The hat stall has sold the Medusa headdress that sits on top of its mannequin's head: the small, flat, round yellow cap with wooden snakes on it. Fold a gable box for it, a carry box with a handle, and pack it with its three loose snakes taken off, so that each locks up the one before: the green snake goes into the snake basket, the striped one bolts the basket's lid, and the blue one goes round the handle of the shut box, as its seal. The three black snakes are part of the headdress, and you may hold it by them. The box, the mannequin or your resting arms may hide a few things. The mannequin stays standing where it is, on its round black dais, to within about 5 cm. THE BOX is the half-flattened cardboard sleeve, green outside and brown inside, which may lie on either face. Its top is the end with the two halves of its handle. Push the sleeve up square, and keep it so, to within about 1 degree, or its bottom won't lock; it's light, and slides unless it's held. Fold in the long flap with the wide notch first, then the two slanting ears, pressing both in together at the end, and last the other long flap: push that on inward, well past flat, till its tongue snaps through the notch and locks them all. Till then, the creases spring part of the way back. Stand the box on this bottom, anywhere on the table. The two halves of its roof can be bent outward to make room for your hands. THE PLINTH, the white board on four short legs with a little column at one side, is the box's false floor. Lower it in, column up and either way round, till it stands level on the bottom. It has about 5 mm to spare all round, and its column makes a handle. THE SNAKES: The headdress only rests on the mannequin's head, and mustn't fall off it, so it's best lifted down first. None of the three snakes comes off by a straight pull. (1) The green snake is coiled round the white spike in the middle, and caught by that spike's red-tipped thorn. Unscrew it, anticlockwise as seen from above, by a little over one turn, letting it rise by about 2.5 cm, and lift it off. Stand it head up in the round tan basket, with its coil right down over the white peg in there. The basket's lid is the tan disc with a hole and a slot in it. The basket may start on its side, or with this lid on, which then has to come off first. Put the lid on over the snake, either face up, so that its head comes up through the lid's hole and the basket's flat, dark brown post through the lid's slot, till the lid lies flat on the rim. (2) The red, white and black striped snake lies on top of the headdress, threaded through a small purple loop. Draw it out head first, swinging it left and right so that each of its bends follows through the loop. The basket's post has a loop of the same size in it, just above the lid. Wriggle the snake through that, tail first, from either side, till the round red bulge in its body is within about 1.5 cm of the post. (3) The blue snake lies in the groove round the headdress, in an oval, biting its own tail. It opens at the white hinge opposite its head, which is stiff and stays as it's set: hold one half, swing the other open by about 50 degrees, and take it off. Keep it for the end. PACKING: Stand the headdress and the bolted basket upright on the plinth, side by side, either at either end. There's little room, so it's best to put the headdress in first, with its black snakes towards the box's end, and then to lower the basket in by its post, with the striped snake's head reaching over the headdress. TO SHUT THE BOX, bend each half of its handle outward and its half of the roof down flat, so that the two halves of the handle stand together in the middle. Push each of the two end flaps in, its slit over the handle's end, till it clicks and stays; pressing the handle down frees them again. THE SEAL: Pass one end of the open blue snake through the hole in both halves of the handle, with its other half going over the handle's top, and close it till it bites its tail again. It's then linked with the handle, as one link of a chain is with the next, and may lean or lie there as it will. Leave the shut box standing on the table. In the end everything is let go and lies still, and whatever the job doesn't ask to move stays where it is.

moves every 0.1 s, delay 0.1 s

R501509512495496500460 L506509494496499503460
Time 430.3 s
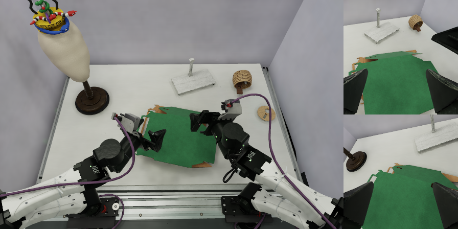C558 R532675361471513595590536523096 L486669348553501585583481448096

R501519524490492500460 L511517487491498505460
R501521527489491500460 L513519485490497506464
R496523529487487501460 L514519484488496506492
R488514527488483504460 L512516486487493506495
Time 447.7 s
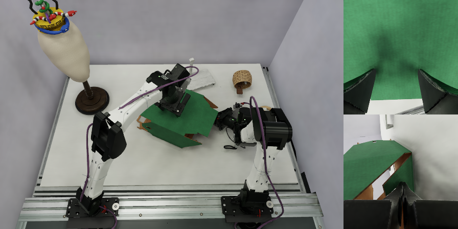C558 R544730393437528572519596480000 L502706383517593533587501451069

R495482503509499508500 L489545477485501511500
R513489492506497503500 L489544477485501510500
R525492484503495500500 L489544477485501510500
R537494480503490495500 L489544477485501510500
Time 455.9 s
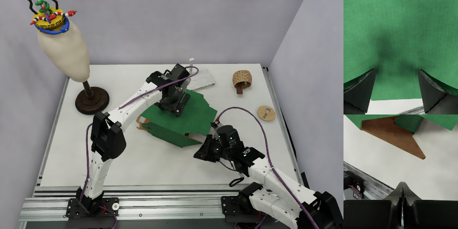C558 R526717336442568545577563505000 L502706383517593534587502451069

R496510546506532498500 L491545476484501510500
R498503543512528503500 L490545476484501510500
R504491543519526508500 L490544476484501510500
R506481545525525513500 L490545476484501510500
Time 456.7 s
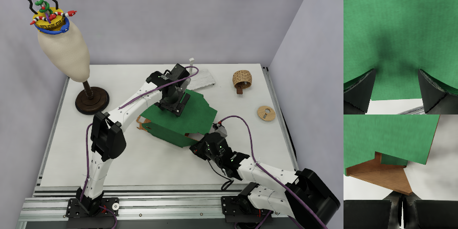C558 R524724349460559571574566487000 L502706383517593534587502451069

R497482535526524514500 L490544476484501510500
R495478534527524514500 L490545476484501510500
R494475534527524515500 L490544476484501510500
R509468517518520514500 L491545476484501510500
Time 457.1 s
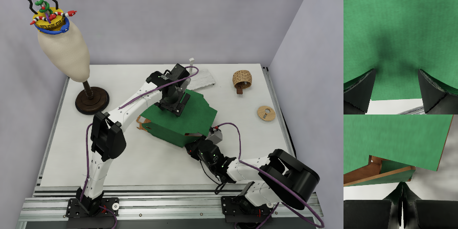C558 R519729354465547581571570490000 L502706383517593534587502451069

R523459502510516514500 L491544475484501510500
R533453487503512513500 L491545475484501510500
R532469486499509508500 L490545475484501510500
R539481481489504502500 L490545476484501510500
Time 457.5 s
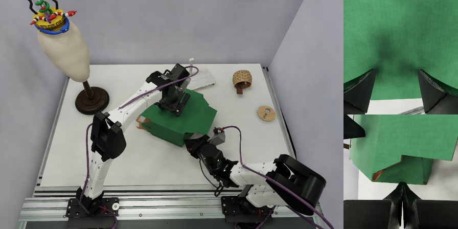C558 R520715354465531588559581495000 L501706383517593534587502451070

R543489479481500498500 L490545476484501510500
R546481490478494501500 L490544475484501510500
R540462506481491508500 L490544475484501510500
R531487519482486506500 L490545475484501510500
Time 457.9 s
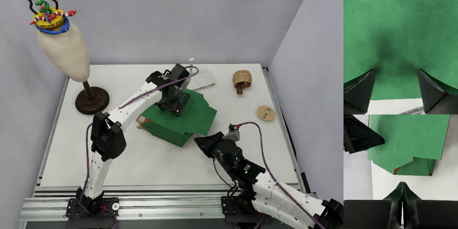C558 R531701351462535586552585489000 L501706383517593534587502451070

R519516521482480503500 L490545476484501510500
R508523520487477505500 L490544476484501510500
R501510516495480506500 L490544476484501510500
R500490521504484508500 L490544475484501510500
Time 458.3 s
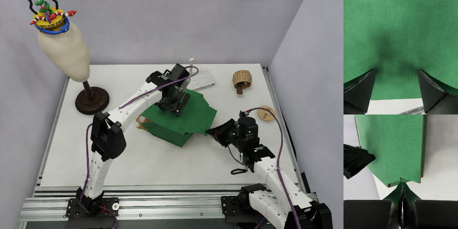C558 R541707359452553570550582472000 L501706383517593534587502451070

R501478525510488507500 L490544475484501510500
R505479530511491506500 L490545475484501510500
R508486528509494504500 L490544476484501510500
R508489523508495503500 L490544476484501510500
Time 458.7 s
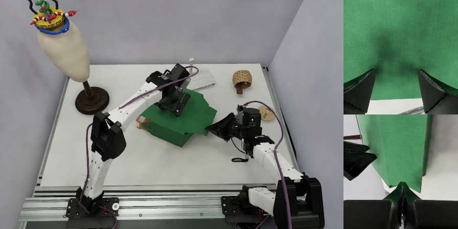C558 R541707364439550562546585476000 L501706383517593534587502451070

R508489520508496502500 L490544476484501510500
R508488519508498501500 L490544475484501510500
R509490518508499501500 L490544475484501510500
R509491518507499500500 L490545476484501510500
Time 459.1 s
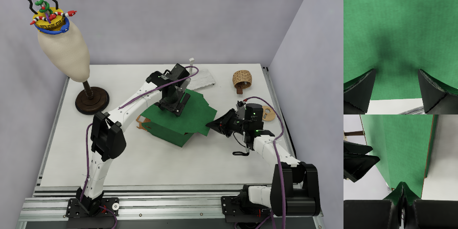C558 R541706367434547558544587479000 L501706383517593534587502451070

R510493519506500500500 L490545476484501510500
R509493517506501500500 L490544476484501510500
R508493513506501500500 L490544475484501510500
R507494510506502499500 L490545475484501510500
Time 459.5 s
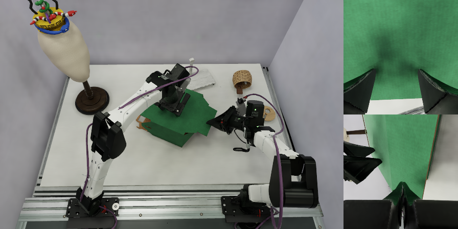C558 R542706370432546557543588480000 L501706383517593534587502451070

R507493510506502499500 L490544475484501510500
R507494510506503498500 L490545476484501510500
R508494511506503498500 L490545476484501510500
R508494511506504498500 L490544476484501510500
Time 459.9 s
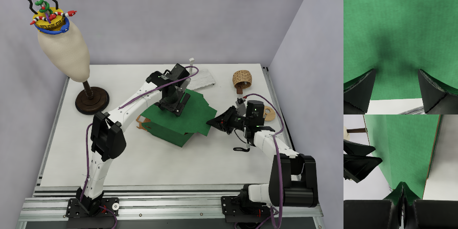C558 R542706369431545556543588481000 L501706383517593534587502451070

R508494511506504498500 L490544475484501510500
R508494511506504498500 L490544475484501510500
R508494511506504498500 L490544476484501510500
R508494511506504498500 L490545476484501510500
R508494511506504498500 L490544476484501510500
R508494511506504498500 L490544475484501510500
R507495510505503498500 L490544475484501510500
R506496508504503499500 L490545475484501510500
R504498505502502499500 L490545476484501510500
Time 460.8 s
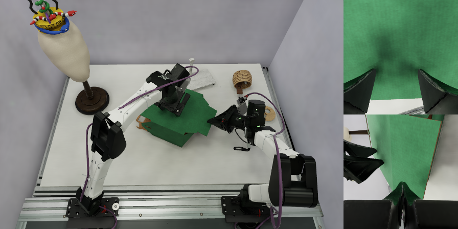C558 R543705371432544558543589484000 L501706383517593534587502451070

R503499504 L490544476484501510500
R503500503 L490545476484501510500
R502500503 L490544475484501510500
R502500503 L490544475484501510500
R502500502 L490544475484501510500
R502500502 L490544476484501510500
R502500502 L490545476484501510500
R502500502 L490544476484501510500
R502500502 L490544475484501510500
R502500502 L490544475484501510500
R502508505 L490544475484501510500
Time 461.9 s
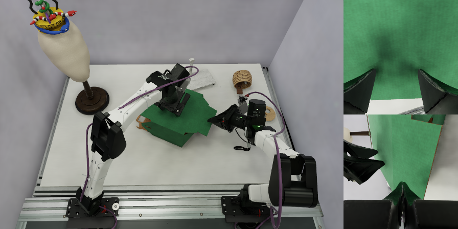C558 R543704372432543559543589484000 L501706383517593534587502451070

R502517507 L490545476484501510500
R500525507500500501500 L490544476484501510500
R498531504500499503500 L490544476484501510500
R495533500499498505500 L490544475484501510500
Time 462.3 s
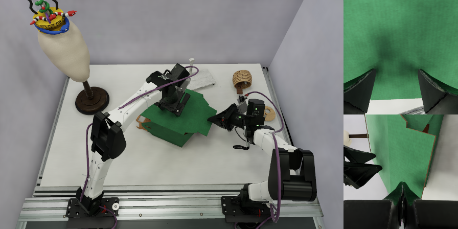C558 R544707375433543560543589485000 L501706383517593534587502451070

R492533497499497507500 L490544476484501510500
R486529498499495509500 L490545475484501510500
R481526498499494511500 L490544476484501510500
R477527499499494511500 L492545474484501510500
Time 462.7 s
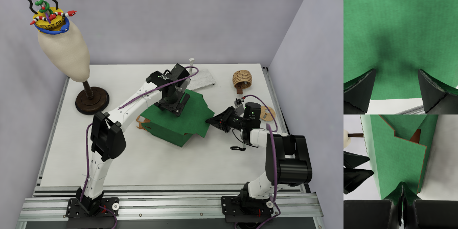C558 R542715377429538559539592488000 L501706383517593533587502451070

R473528498498494511500 L493545470483502510500
R469523497498494511500 L493546467482502510500
R467516497499493512500 L494546463480503510500
R466507498500492512500 L495547460479503510500
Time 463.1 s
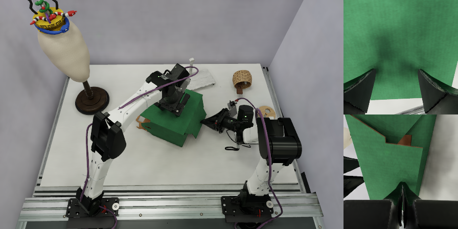C558 R537723380424531557531594489000 L501706383517593533587502451070

R465501500500491512500 L496547456478504510500
R465492502500491511500 L497547455478504510500
R468487502501491510500 L497547453477505509500
R472484500501491508500 L498547451477505509500
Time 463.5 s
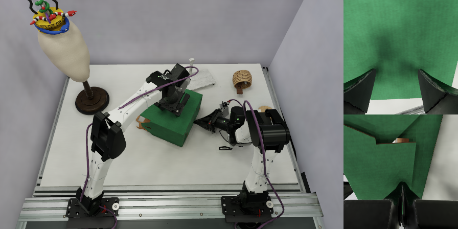C558 R530726383419526553524597490000 L501706383517593533587502451070

R479486497500492507500 L498547451477505509500
R479485498501493506500 L498547450476505510500
R478484498501494505500 L499548450476505510500
R477484499502495505500 L499547449476505510500
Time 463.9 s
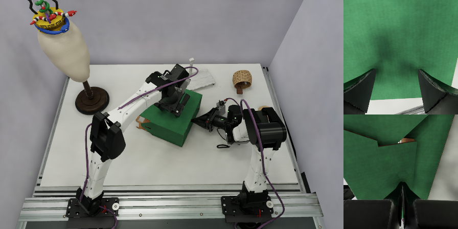C558 R527726384417524551521597490000 L501706383517593533587502451070

R476483499502495504500 L499547448475505510500
R476482500502495504500 L500548447475505510500
R479484500502496504500 L500548447475505509500
R483486500501497504500 L501548449476505509500
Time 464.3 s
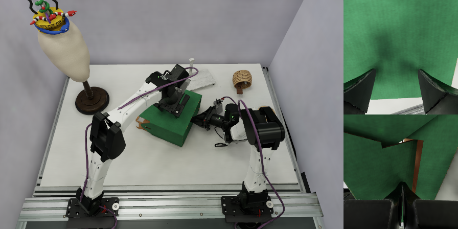C558 R524724384416523549521597491000 L501706382516593532587502451070

R485487499501497503500 L501548449476505509500
R487488499501498503500 L501548450476505509500
R488488499502498503500 L501548450476505509500
R488488499502498503500 L502548450476505509500
R488488499502498503500 L502548450476505509500
R488488499502498503500 L502548450476505509500
R488488499502498503500 L502547450476505509500
R488488499502498503500 L501548450476505509500
R488488499502498503500 L501548450476505509500
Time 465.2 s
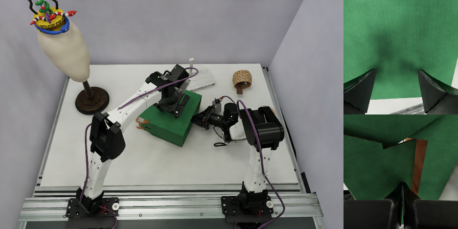C558 R523724384416522549520597490000 L501706381516593532587502451070

R489489499502498503500 L502548450476505509500
R493490499502498502500 L502547451477505509500
R496492498502498502500 L502547452477505509500
R497493498502497501500 L502548452477505509500
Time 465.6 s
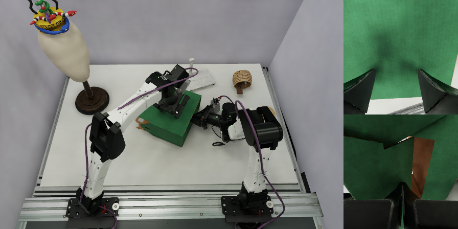C558 R521723385416522549519598490000 L500706381516594531587502451070

R497493498502497501500 L502547452477505509500
R497493498502497501500 L502547452477505509500
R501493496509496498500 L502548452477505509500
R505493494515494495500 L502548452477505509500
R508493493520492492500 L503537464482503506500
R510493491522492491500 L503528476486502504500
R513494491520493491500 L504521483490501503500
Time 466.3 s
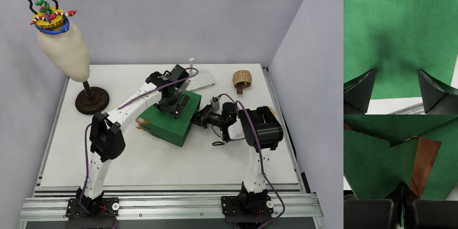C558 R520722384415520548523597500000 L500706381516594531587502451070

R514495490519493491500 L505511494494499501500
R516497489519493491500 L505502505499497499500
R516500489517494491500 L505496512502496497500
R517504487515494490500 L501482508502496495500
